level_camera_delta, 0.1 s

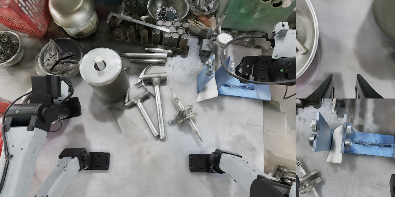R 304 423 216, -1 89 46, 100 2 -1, 98. L -294 591 150, -13 94 32, 98 6 20, 26. Camera 730, -1 95 30, 100 1 0

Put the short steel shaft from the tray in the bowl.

R500500500500500500500 L542503485498540508499
